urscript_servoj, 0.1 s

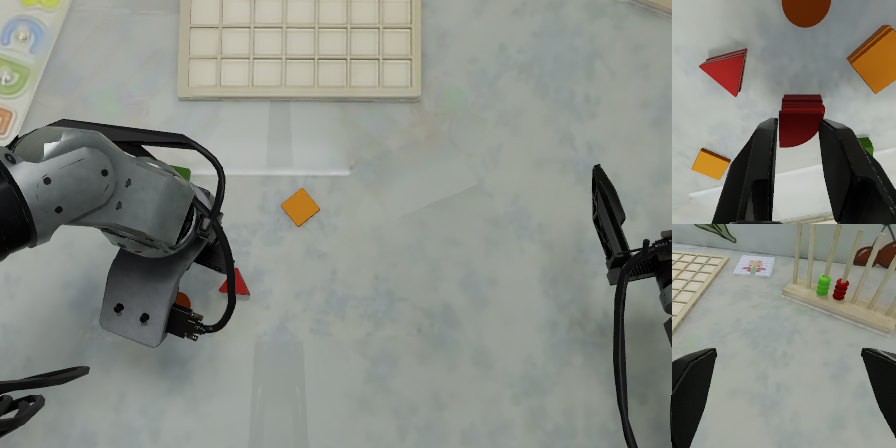R joints 5 -16 -24 -34 17 34 30, 275 -232 110, 93 19 -32, 20 -98 -1, 82. L joints -98 62 -106 -7 35 -44 -44, 222 129 33, -1 -1 -100, 33 95 -1, 22. Camera 151 5 686, 13 1 -99, 3 -100 0
servoj([0.0910, -0.2829, -0.4220, -0.5850, 0.3015, 0.5927, 0.5198]) # right
rq_move(0) # right
servoj([-1.7077, 1.0754, -1.8522, -0.1150, 0.6044, -0.7697, -0.7760]) # left
rq_move(185) # left

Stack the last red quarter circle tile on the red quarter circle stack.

servoj([-1.7078, 1.0816, -1.8549, -0.1164, 0.6060, -0.7709, -0.7756]) # left
rq_move(219) # left
